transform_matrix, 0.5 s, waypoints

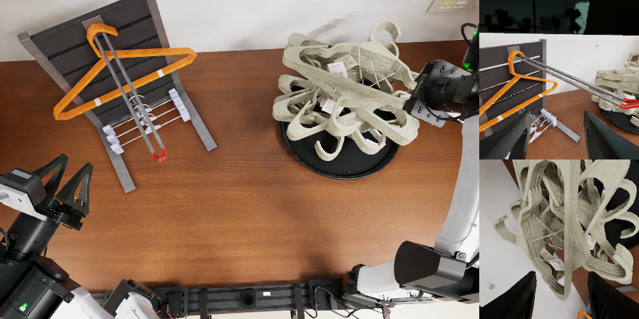R 371 -346 333, 56 -1 -83, -74 44 -51, 46. L 224 280 395, 92 -39 -6, -39 -92 7, 47. Camera 24 13 900, 36 -1 -93, -5 -100 -1
right matrix: -0.368 -0.739 0.564 0.371 -0.899 0.437 -0.014 -0.346 -0.236 -0.512 -0.826 0.333; gripper: 0.046
left matrix: 0.083 -0.387 0.918 0.224 0.044 -0.919 -0.391 0.280 0.996 0.073 -0.060 0.395; gripper: 0.047

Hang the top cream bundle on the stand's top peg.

right matrix: -0.435 -0.849 0.302 0.420 -0.883 0.467 0.041 -0.348 -0.176 -0.249 -0.952 0.257; gripper: 0.045
left gripper: 0.046
